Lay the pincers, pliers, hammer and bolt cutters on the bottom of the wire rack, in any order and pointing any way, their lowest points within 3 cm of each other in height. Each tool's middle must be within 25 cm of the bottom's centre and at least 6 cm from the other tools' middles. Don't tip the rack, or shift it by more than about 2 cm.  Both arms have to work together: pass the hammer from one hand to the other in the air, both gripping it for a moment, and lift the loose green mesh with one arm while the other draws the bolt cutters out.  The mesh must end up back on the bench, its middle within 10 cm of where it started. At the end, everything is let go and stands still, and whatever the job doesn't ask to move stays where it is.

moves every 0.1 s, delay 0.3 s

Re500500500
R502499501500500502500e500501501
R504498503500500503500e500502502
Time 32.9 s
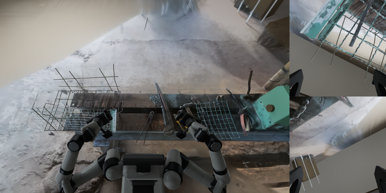C557 R560703357497562578414458530089e598733266 L437704358499563578414539468089e398732267

R507496505500501504500e501502504
R510494506501501506500e501503505
R513493508501502507500e501504506
R516493510501503508500e501505507
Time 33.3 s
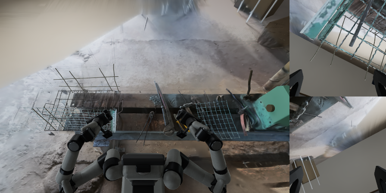C557 R561704358495563577415456530089e598733267 L437704358499563578414539468089e398732267

R517492513501503509500e501505509
R519492514502503510500e501506510
R520492515502502511500e501506511
R520493517501502512500e501506513
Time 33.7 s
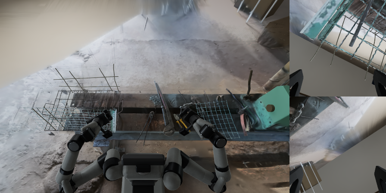C557 R565702361488563577421448531089e599734270 L437704358499563578414539468089e398732267

R520493519501502512500e501506515
R519494520501502513500e501506517
R519495521500501514500e501506518
R517497523499500514500e501505519
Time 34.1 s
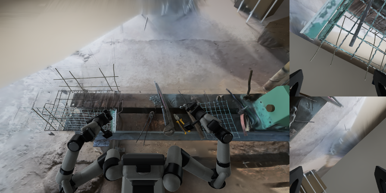C557 R571700368479560577431435532089e599736275 L437704358499563578414539468089e398732267

R515498526499500514500e500504521
R511501528499500514500e499504522
R507502529498499514500e498504523
R502504530497497514500e498502526
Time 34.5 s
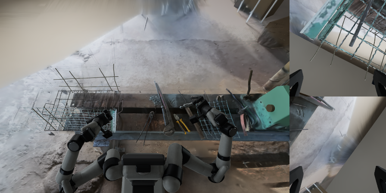C557 R577700377466557575445423533089e600738282 L437704358499563578414539468089e398732267

R498505532497497513500e497501527
R492506533496496512500e497499528
R485507533495495511500e496497529
R479508533494494510500e495495530
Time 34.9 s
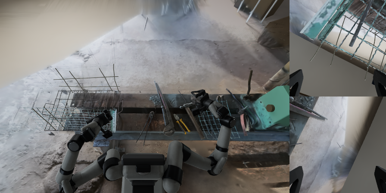C557 R578703389451552569460415536089e599739292 L437704358499563578414539468089e398732267

R472509532494493509500e494494530
R466510531493492507500e492492530
R460511528492491505500e491490530
R455511525492491504500e490488529
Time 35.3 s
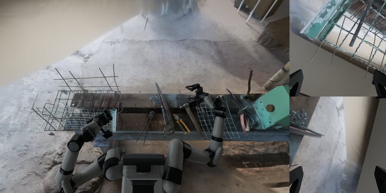C557 R570709402436550559470414541089e598738303 L437704358499563578414539468089e398732267

R450512521492491502500e490487528
R446515517492490500500e488485527
R444516512492489497500e487483527
R445517507493489495500e487482525
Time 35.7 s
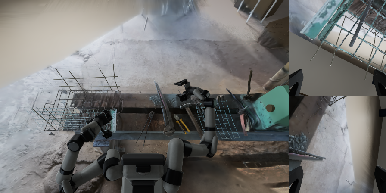C557 R551716412425551542471418549089e594733315 L437704358499563578414539468089e398732267

R445518501493490494500e486481523
R447522497493490492500e486481521
R450525493493490490500e485480520
R455526490494490489500e485479518
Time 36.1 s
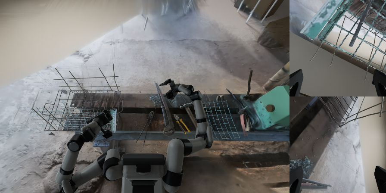C557 R528725415422559521459426554089e589727325 L437704358499563578414539468089e398732267

R460527487495491487500e485478516
R467529485496491486500e486478514
R473530484497492485500e486478512
R480531484498492485500e486479510
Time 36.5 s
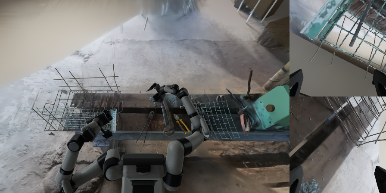C557 R508738410429570501442440555089e584719332 L437704358499563578414539468089e398732267

R486531483498493485500e486480509
R493530485499494484500e487481507
R498528486500494484500e487481506
R503526488500494485500e488482505
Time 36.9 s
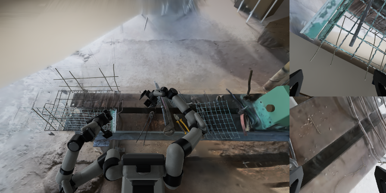C557 R498752402446583487424458550089e578711337 L437704358499563578414539468089e398732267

R507525490501495486500e489483504
R510523492502496486500e490485503
R511519493502496487500e491486502
R512515496502497488500e491488502
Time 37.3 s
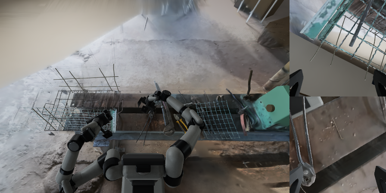C557 R498765395466592481413477545089e574704339 L437704358499563578414539468089e398732267

R513513498502497490500e492490502
R512511499501498491500e493491501
R510509499502498493500e494493501
R506506500502498495500e496495501
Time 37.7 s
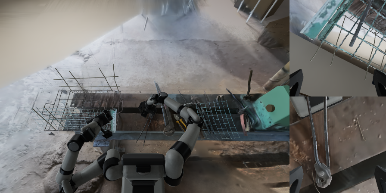C557 R503773391483596480409492540089e571698339 L437704358499563578414539468089e398732267

R504503501502498496500e497497501
R501501502e498499501
hold
hold
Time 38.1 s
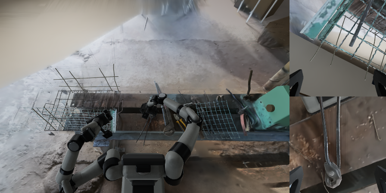C557 R507776390491597480408499539089e569696340 L437704358499563578414539468089e398732267

hold
hold
hold
hold
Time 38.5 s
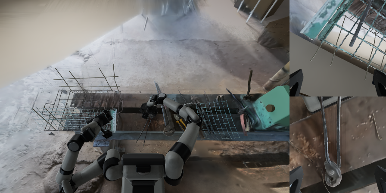C557 R507776390491598480408500538089e569696340 L437704358499563578414539468089e398732267

hold
hold
R500504499499500500472
R501508498498500501472
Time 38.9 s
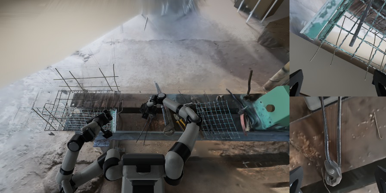C557 R507776391492598481407500538089e569696340 L437704358499563578414539468089e398732267

R502516496497500502485
R503523493496501502500
R501528492495501502500
R501530491494500503500
